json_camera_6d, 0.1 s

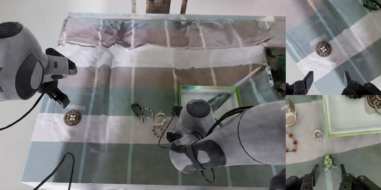R 164 208 941, 1 49 87, 99 9 -7, 45. L -305 20 797, 0 48 88, 80 53 -29, 63. Camera 964, 0 -48 -88
{"right": {"position": [0.164, 0.208, 0.941], "rotation": [0.113, -0.868, 0.484, 0.994, 0.092, -0.067], "gripper": 0.045}, "left": {"position": [-0.305, 0.020, 0.797], "rotation": [0.600, -0.700, 0.386, 0.800, 0.526, -0.290], "gripper": 0.063}}

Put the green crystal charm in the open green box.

{"right": {"position": [0.158, 0.205, 0.948], "rotation": [0.121, -0.872, 0.474, 0.993, 0.105, -0.059], "gripper": 0.044}, "left": {"position": [-0.305, 0.020, 0.797], "rotation": [0.600, -0.701, 0.386, 0.800, 0.526, -0.289], "gripper": 0.062}}
